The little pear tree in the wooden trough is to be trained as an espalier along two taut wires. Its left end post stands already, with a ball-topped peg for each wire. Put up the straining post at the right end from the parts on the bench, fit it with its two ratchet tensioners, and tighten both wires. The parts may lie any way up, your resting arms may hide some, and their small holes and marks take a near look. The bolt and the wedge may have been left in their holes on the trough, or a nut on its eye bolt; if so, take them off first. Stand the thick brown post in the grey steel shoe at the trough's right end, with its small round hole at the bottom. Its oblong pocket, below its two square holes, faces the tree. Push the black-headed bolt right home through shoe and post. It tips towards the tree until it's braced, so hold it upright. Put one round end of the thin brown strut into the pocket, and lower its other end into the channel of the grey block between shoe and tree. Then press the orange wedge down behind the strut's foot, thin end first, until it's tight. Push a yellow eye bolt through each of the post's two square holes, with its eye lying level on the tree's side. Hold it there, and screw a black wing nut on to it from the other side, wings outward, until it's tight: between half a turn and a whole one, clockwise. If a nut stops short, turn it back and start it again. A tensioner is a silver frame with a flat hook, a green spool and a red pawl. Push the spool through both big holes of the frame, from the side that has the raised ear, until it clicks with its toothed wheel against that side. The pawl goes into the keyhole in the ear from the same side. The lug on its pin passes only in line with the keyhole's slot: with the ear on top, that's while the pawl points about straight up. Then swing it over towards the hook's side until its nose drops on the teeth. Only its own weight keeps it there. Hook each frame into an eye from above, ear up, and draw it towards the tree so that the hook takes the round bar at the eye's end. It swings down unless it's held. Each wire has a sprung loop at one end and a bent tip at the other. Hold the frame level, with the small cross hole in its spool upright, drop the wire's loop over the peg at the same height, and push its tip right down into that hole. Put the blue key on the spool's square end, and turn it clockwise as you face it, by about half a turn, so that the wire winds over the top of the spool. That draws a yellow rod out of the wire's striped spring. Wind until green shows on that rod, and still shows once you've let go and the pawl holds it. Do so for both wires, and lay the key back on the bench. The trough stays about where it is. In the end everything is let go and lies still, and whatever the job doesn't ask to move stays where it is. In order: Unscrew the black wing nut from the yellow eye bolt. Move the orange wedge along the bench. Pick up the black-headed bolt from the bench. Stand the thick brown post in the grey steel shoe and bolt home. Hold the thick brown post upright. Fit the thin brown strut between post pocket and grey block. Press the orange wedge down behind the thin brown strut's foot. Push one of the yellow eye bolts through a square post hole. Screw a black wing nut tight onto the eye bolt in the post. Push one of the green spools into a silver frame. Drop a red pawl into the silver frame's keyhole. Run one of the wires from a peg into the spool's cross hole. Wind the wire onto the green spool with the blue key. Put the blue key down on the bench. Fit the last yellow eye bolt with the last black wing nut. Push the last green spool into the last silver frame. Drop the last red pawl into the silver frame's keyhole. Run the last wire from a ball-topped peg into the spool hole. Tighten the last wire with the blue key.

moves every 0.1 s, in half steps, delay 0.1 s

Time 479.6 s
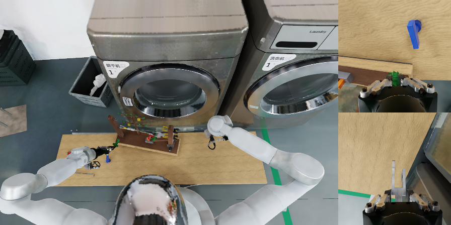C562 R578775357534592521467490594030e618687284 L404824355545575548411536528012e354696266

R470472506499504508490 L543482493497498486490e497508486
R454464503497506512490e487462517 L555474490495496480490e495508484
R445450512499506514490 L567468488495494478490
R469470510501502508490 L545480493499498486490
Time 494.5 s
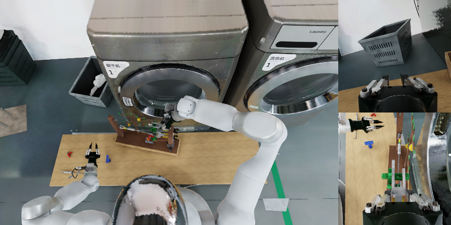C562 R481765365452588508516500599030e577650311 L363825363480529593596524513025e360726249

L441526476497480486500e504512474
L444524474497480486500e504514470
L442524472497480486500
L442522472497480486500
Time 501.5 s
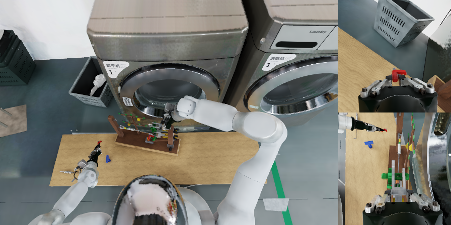C562 R481765365452588508516500599030e577650311 L372830363492550586578450537012e364735230

L544482507505506488490
L540482503503506490490
L556476504503506486490
L570468507505508482490e507506486
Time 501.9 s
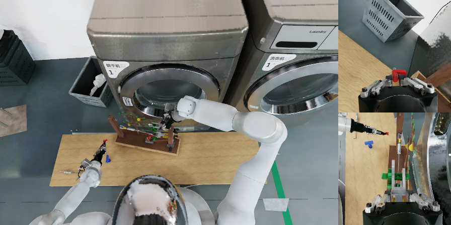C562 R481765365452588508516500599030e577650311 L385825365502548587574440531012e364735229

L542480505503506490490e507508488
L542480501503504490490
L554470500505506486490
L570464501505508482490
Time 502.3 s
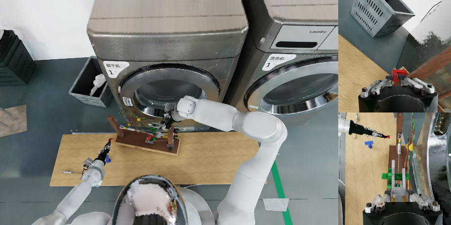C562 R481765365452588508516500599030e577650311 L393821365508546588570434528012e365735228

L540478501503504488490
L540476501503506488490
L554470498503508486490
L566460496505508484490
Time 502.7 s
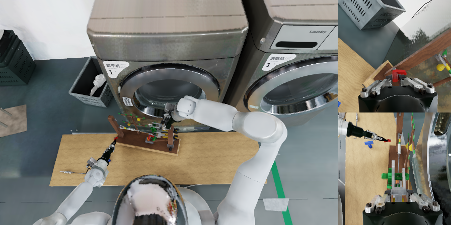C562 R481765365452588508516500599030e577650311 L406815365518543589564426522012e365735227

L540474499505504490490
L550464495505506484490
L577448491506510476490
L593434488506512474490
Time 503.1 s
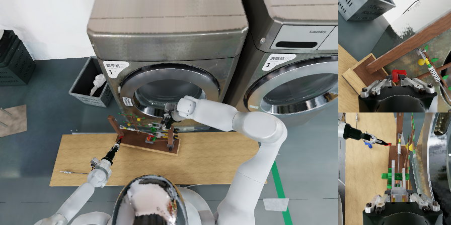C562 R481765365452588508516500599030e577650311 L415809364526538589557420518012e365736225

L591430486506512474490e511510479
L589426482506512474490e512510477
L584426480506510472490
L580422477508512472490
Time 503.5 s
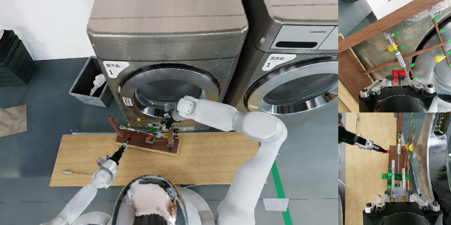C562 R481765365452588508516500599030e577650311 L436793361541527587540409510012e367737222

L580422475506512474490
L574420473506510474490
L574414469506512472490
L570416467504512472490
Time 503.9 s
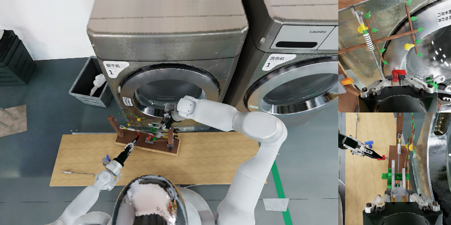C562 R481765365452588508516500599030e577650311 L449780356551517584524403504012e367737220

L566412466506510472490e514510477
L560414468506510474490e518514477
L552418471504510474490
L538432495503506480490
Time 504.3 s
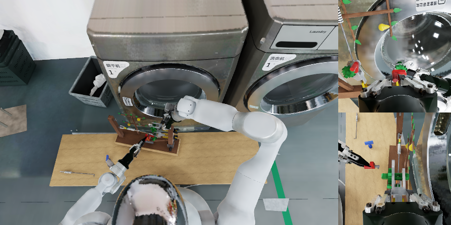C562 R481765365452588508516500599030e577650311 L463761349560502580503400500012e370739217

L529448510503504484490
L517470519503504490490
L507488518
L499500518
